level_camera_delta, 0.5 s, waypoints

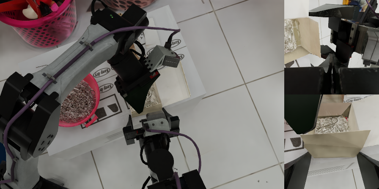R 13 940 156, -21 25 95, 98 0 22, 87. L -5 846 160, 52 67 -53, 24 -71 -66, 0. Camera 966, 0 98 22, 100 0 0

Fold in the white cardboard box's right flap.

R495500506500497500499 L500500500
